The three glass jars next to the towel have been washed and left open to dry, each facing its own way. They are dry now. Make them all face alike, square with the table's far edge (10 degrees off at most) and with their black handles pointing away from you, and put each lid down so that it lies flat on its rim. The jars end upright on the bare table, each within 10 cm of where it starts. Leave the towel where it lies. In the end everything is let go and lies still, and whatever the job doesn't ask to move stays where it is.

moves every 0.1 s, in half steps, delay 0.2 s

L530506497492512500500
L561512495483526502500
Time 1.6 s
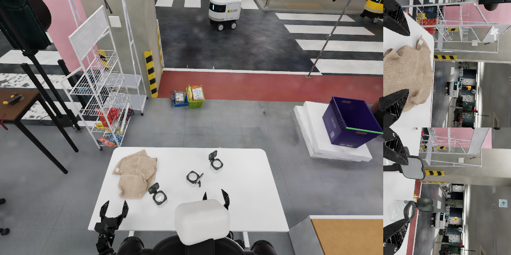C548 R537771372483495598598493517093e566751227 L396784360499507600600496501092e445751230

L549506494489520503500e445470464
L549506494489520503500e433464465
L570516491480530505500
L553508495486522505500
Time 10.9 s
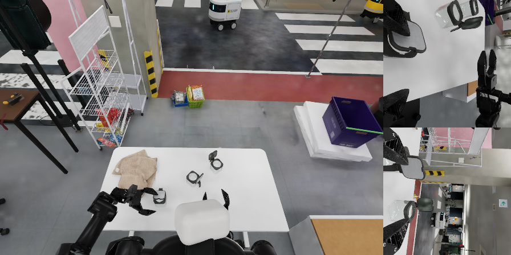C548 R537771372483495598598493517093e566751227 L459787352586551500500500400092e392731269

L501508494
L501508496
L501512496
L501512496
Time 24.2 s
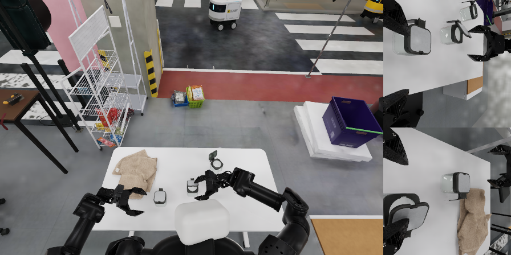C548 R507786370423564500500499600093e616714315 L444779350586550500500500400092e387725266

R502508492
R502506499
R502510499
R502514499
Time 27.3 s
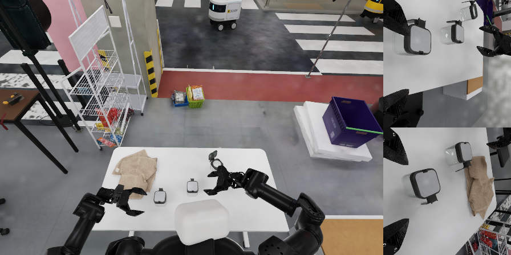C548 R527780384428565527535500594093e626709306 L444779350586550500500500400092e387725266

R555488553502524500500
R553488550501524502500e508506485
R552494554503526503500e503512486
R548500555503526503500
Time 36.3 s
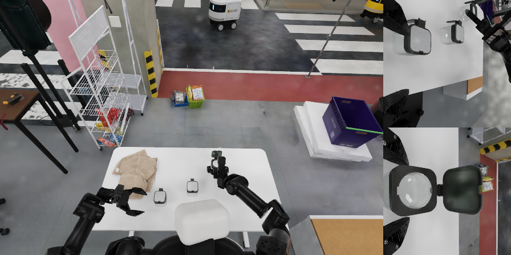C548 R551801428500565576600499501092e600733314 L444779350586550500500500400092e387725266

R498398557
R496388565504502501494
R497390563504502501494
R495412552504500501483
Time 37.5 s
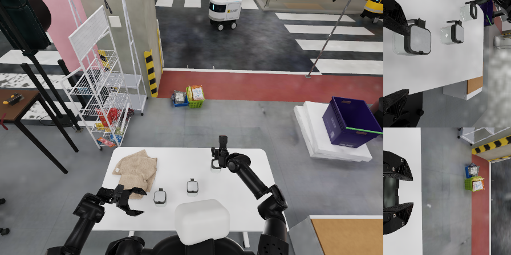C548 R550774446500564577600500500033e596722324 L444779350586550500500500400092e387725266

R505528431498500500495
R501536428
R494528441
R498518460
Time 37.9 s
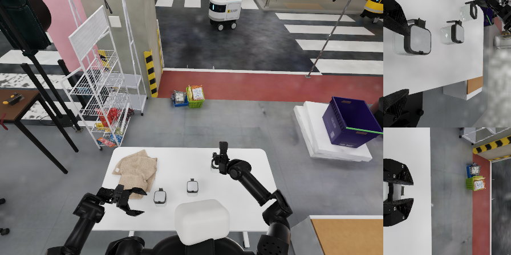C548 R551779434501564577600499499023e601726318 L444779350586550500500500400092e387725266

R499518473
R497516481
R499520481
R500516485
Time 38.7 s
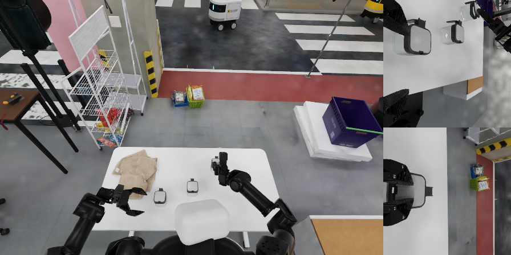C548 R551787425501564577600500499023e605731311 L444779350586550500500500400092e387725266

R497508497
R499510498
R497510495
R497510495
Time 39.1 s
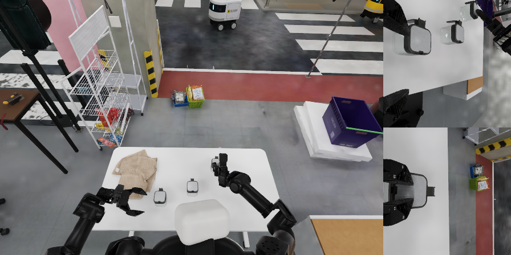C548 R551788425501563577600500499023e605732310 L444779350586550500500500400092e387725266

R497508495
R497508495
R497510495
R498510493
R498508493
R498508493
R498508493
R498508493
R498508493
R498508493
R498510493
R498510493
R498488493498498500504
R498468493
R498456491500498500517
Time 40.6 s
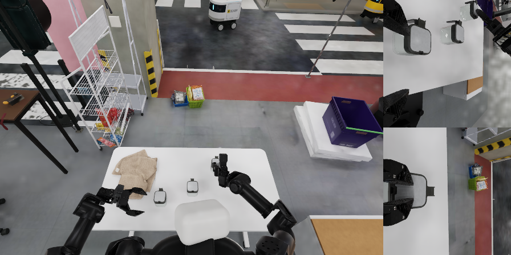C548 R551788424501564577600500499023e606732310 L444779350586550500500500400092e387725266

R500448492504500501516
R500456484502500500528
R498460477502500500521
R499468473502500500531
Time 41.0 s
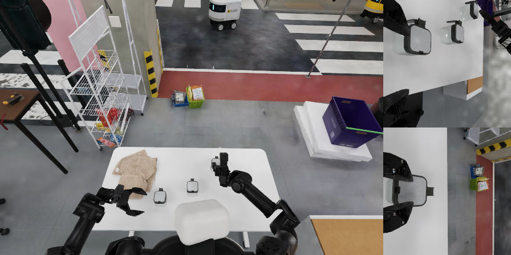C548 R551781421501565576600499500044e609730309 L444779350586550500500500400092e387725266

R498476475501498502522
R499482479501500502514
R500486490502500500505
R496488491502500500519
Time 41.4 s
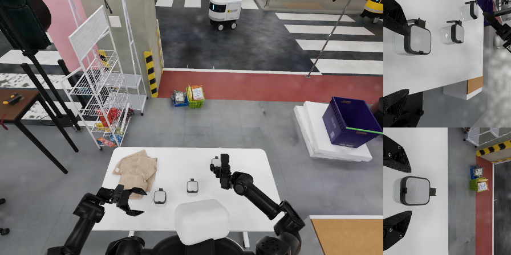C548 R551777415501564576600499500074e612729307 L444779350586550500500500400092e387725266

R499488489502500500519
R497488487502500500515
R499486487502500500506
R497486489
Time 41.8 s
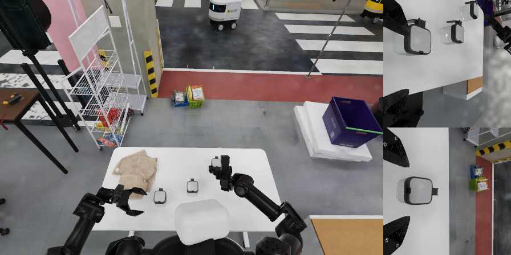C548 R551777413501564577600499500092e613729305 L444779350586550500500500400092e387725266

R500486492
R499490496
R500492500
R500492502
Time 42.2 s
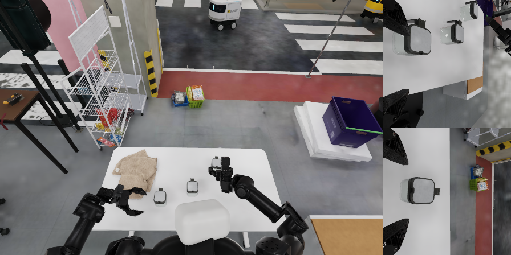C548 R551776411501564577600499500093e614729304 L444779350586550500500500400092e387725266

R500492502
R500492502
R500492502
R500494502
R500496502
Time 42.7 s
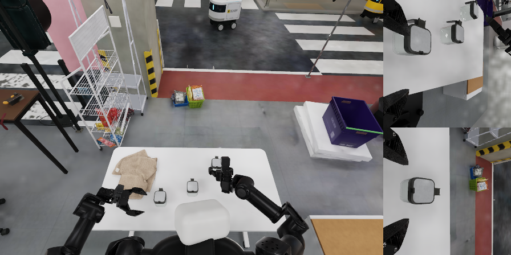C548 R550775410500564577600499500093e614729304 L444779350586550500500500400092e387725266

hold
hold
hold
hold
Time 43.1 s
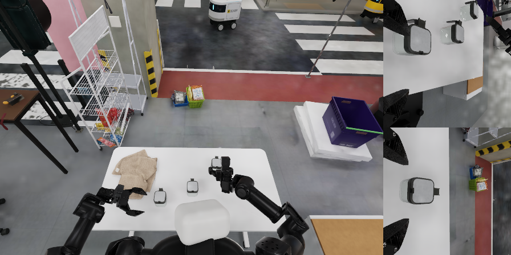C548 R550775411500564577600499500093e614729304 L444779350586550500500500400092e387725266

hold
hold
hold
hold
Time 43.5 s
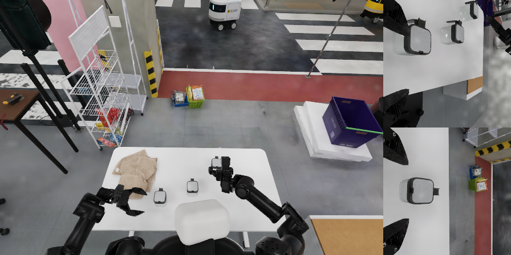C548 R550775411500564577600499500093e614729304 L444779350586550500500500400092e387725266

hold
hold
hold
hold
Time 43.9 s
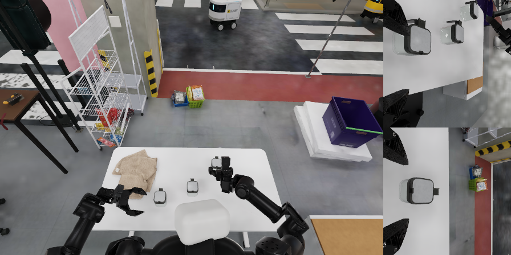C548 R550775411500564577600499500093e614729304 L444779350586550500500500400092e387725266

done
